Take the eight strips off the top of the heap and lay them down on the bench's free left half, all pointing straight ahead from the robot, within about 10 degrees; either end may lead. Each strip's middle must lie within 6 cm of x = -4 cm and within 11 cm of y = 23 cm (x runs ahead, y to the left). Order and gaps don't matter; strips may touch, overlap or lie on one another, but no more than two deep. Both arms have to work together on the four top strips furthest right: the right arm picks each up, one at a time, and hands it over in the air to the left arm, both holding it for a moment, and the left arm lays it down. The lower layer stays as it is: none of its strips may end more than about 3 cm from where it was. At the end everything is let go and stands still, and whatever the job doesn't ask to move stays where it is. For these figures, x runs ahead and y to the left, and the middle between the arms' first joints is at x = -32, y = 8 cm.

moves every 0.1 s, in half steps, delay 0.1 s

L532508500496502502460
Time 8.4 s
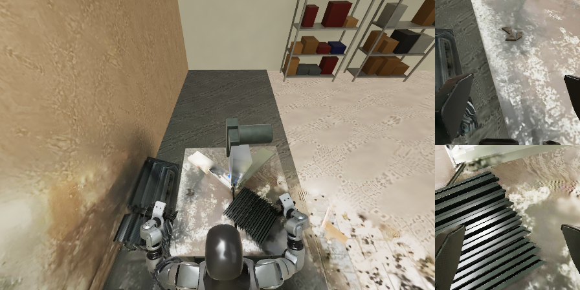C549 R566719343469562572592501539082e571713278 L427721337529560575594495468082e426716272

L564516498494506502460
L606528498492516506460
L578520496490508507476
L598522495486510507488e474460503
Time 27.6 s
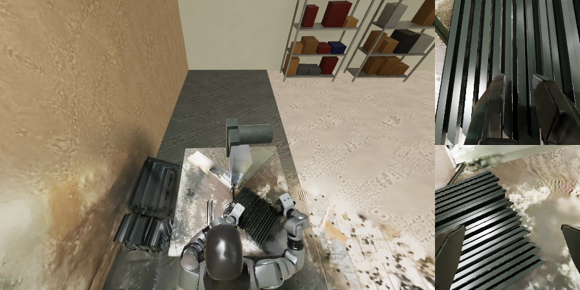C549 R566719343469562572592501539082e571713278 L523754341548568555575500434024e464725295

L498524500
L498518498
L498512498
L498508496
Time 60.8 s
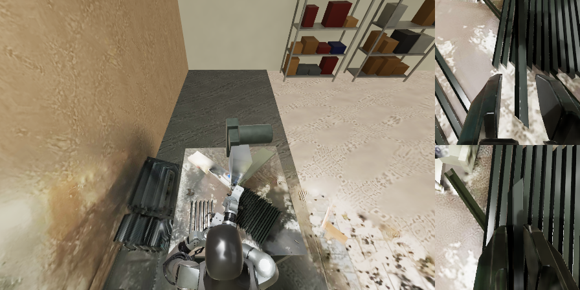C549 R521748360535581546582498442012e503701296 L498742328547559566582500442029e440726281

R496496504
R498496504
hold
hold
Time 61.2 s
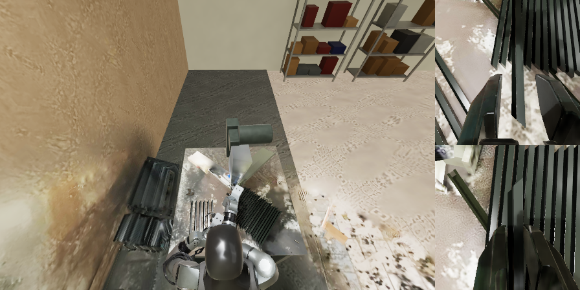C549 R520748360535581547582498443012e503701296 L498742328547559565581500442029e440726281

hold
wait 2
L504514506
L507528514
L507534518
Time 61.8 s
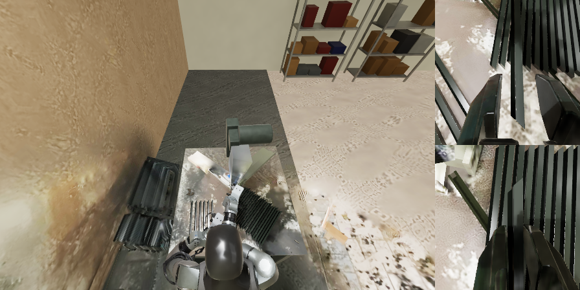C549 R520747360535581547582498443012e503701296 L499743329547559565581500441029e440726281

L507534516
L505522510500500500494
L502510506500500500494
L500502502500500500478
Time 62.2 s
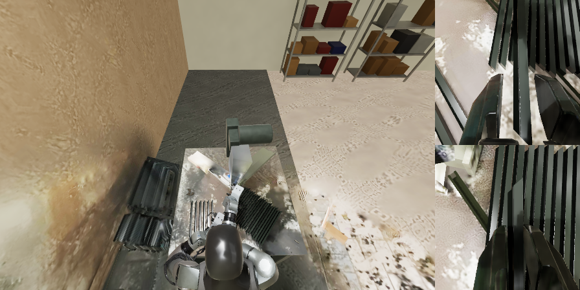C549 R520747360535581547582498443012e503701296 L500748331547560565581500441026e441727280

L500498502502500498481
L500496502502500498492
L500496500502500498494
L500496500500500500494
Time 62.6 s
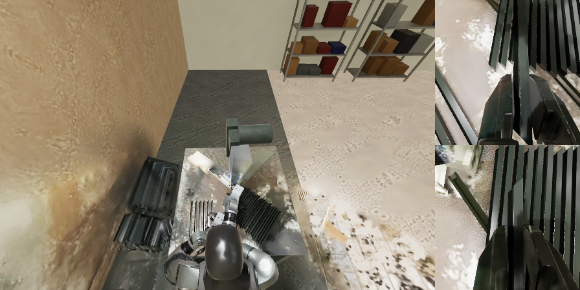C549 R520747360535581547582498443013e503701296 L500748331547560565581500442012e441727280

L500498500500500500494
R500500498500498500514
R500500498500500500513
R500496498500500500509
R500494498
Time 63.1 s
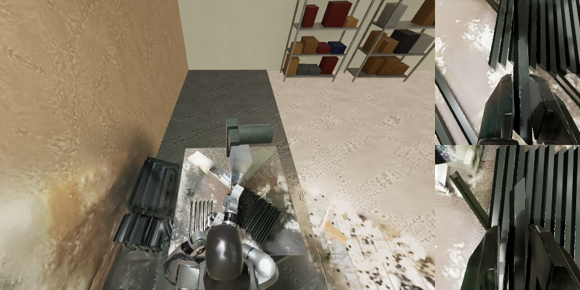C549 R520747360534581547582499443024e502701296 L500748331547559565581500441012e441727280

R510476495 L500504502
R518460493 L500510500
R559466481500502500500 L480510495500496500490
R594484467500504500500 L457510490500490500490
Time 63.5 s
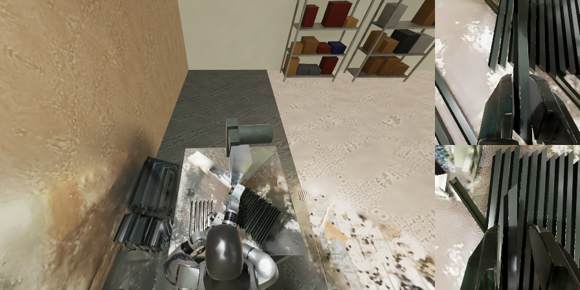C549 R522743360534581548582499443024e503701296 L499748331547559565581500441012e440726279

R628500457500508500500 L421504482500478500490
R640504454500508498500 L401494479504470498490
R638504454502508498500 L379488477504460498490
R632506455502506500500 L369484477506454498490
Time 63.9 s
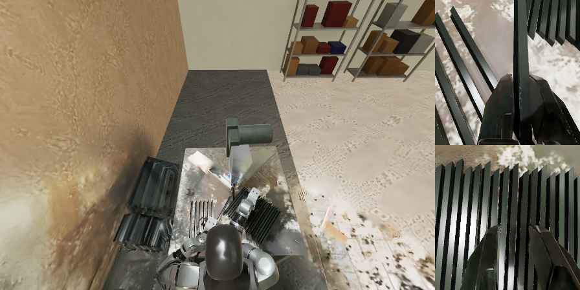C549 R545744352536582545579499439024e509707298 L484751326537562569588500453012e433723268

R618514459502504500500 L363482477508450498490
R606522464502504500500 L359480480510450497490
R565540476e530520494 L361484486510452499490
R537552486e504508492 L363490487510456499490
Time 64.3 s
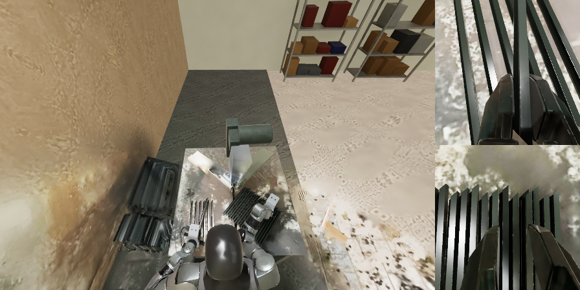C549 R567747346539581544576499435024e522715299 L460751319515562577598499482012e426714250

R517544489 L395520494508464502490
R514520493 L426550494506470504490
R506508494 L462556498502484504490
R504506494 L483558491498494504490
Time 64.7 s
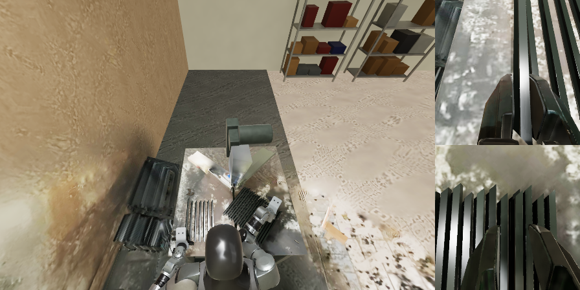C549 R570752345538581545577499436024e522716298 L444755319498558582600498503012e428711241

R504506496 L493538488e516516493
R504506496 L497524488
R502504496 L497512490
R502502496 L495510490494500502490
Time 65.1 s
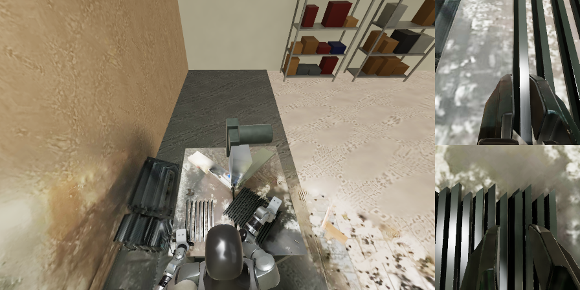C549 R570753345538581545577500436024e522716298 L443759319497557582600499505012e431715241

L495510490
L495508490
L496506492
L498504496
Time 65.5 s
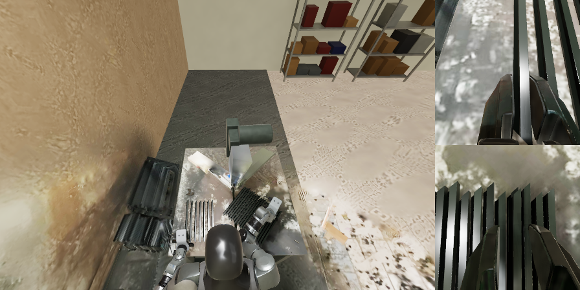C549 R570753344538581545576499435024e522716298 L443760318497559581600499505012e431714241

hold
hold
hold
R502512498500502500500 L500500500500500500514
R502524498500504500500 L500500500500500500506
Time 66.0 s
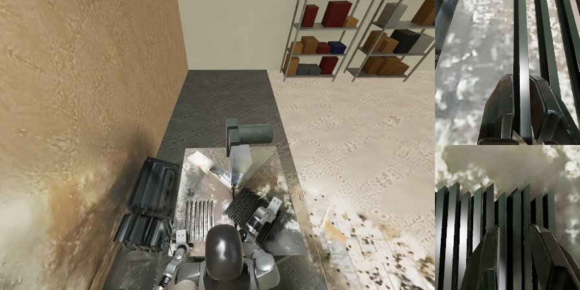C549 R570753344538581544576499435024e522716298 L443760318496559581600500505013e431714240

R502528500
R500526502
R500520502
R500512502
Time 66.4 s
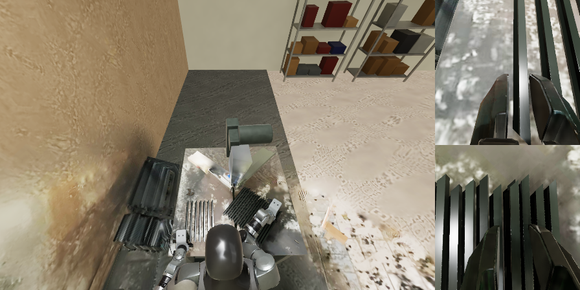C549 R570758343539581543575499434024e522717297 L443760318496559581600500505018e431714240

R500506502
hold
hold
hold
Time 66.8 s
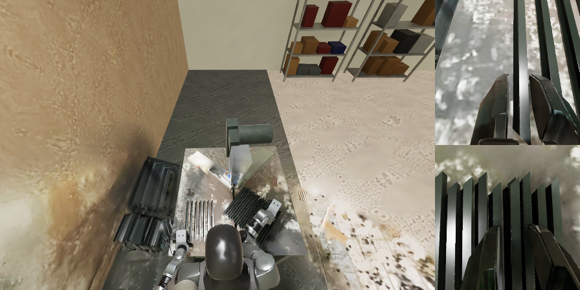C549 R570759343539581544575499434024e522717297 L443760318496559581600500505018e431714240

R498502502500500500482
R500500502500500500482
R500500502500500500492
R498500502500500500494
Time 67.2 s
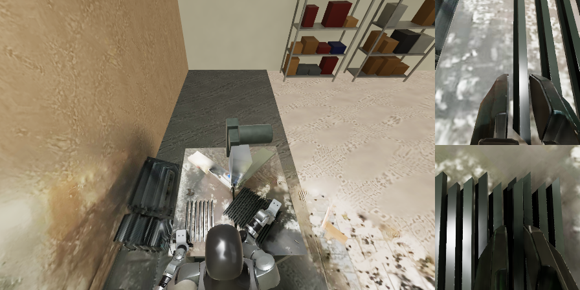C549 R570759343539581544575499434012e522717297 L443760318496559581600500505018e431714240

R498500502500500500494
R500500500500500502494
R494474502 L500468500500502500500
R490448503 L500436500
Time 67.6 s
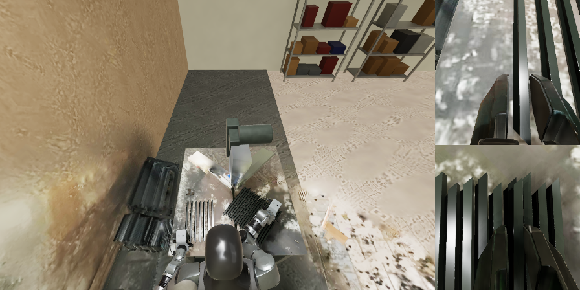C549 R570759344539581544575500434012e521717297 L443760318496559581600500504018e430713241

R453438515500498498490 L540406508500520498500
R419444526500496496490 L577396518502532498500
R388464536500494496490 L623424523502546496500
R384478536500496496490 L650458524500550496500
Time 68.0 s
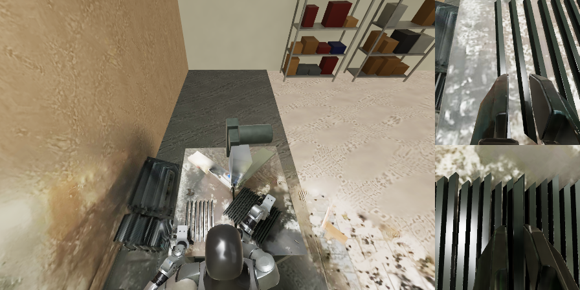C549 R559750348537581545577500437012e515712298 L450745320506558581600501491018e425708246

R376490541500494498490 L663490519496554498512
R376494543500494498490 L667514507488558501512
R384498540500494498490 L652522502486552503507
R392498536500494500490 L636528503486544505500
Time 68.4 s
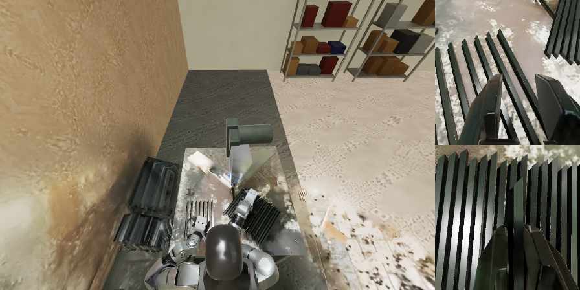C549 R536748355536581546580498440012e505705296 L478738328533554577592500460029e426716266

R411498529 L606526500488534507500
R427498526 L582520502492526506500
R455498514 L544516498494514506500
R476498509 L520508499498506504500
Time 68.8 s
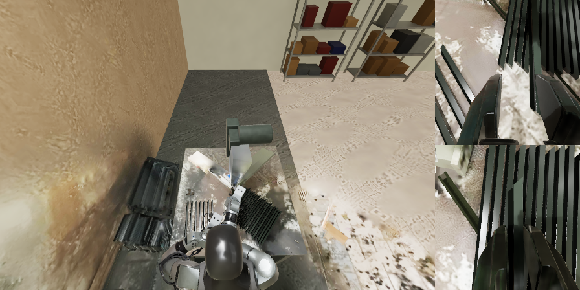C549 R522748359535581546582498442012e502701296 L496741329547558567582500443029e436723281

R496494504 L506502498
R496494506 L506496500
R498492506 L506496502
R496492504 L506496502
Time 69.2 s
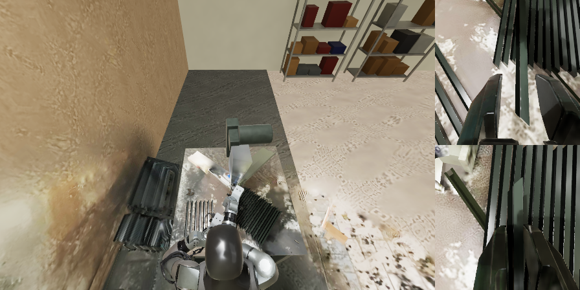C549 R520748359535582546582498442012e502701296 L497742328546559566582500442029e437723282

R498492504 L504496502
R500494504
R498496502
hold
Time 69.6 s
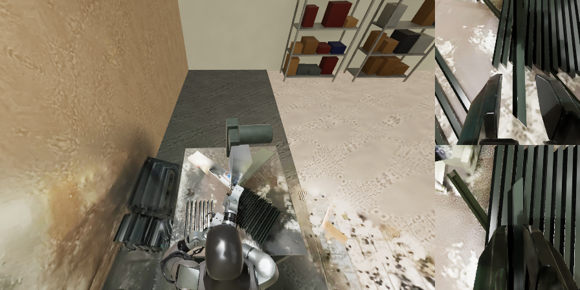C549 R520748360535581547582498442012e502701296 L498742328547559566581500442029e437723282

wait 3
L504512506498502500500
L509526512
L509532518
L507532518
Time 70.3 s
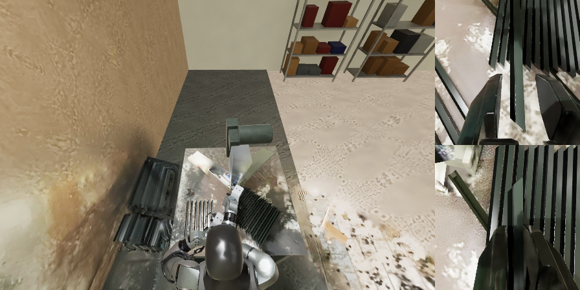C549 R520747360535581547582498442012e502701296 L499744329548560564580499441029e438724283

L505522512502500500494
L500512506502500500494
L500502502502500500478
L498498500500500500481
